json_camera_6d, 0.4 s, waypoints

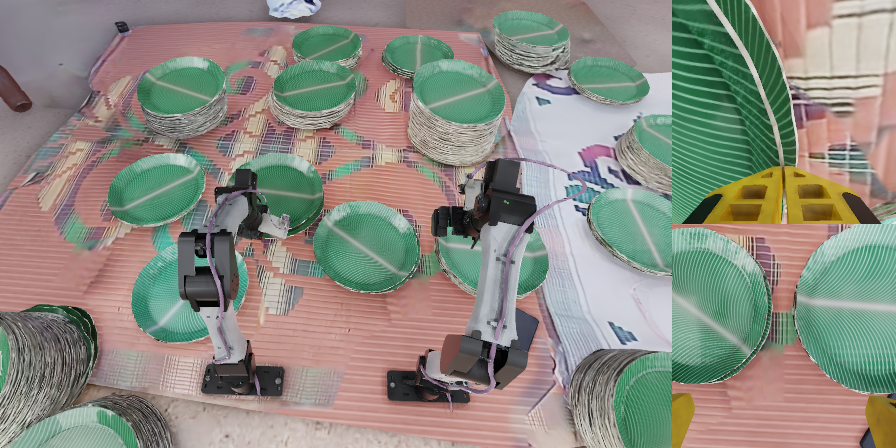R 287 9 824, 0 13 99, 100 6 -1, 94. L -226 18 1078, 6 33 94, -20 93 -31, 1. Camera 982, 0 -57 -82
{"right": {"position": [0.287, 0.009, 0.824], "rotation": [0.063, -0.990, 0.128, 0.998, 0.062, -0.012], "gripper": 0.094}, "left": {"position": [-0.226, 0.018, 1.078], "rotation": [0.978, 0.172, -0.119, -0.201, 0.929, -0.310], "gripper": 0.001}}

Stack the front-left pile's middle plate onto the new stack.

{"right": {"position": [0.286, 0.009, 0.824], "rotation": [0.063, -0.990, 0.129, 0.998, 0.062, -0.011], "gripper": 0.094}, "left": {"position": [-0.227, -0.011, 1.043], "rotation": [0.978, 0.172, -0.118, -0.192, 0.961, -0.197], "gripper": 0.000}}
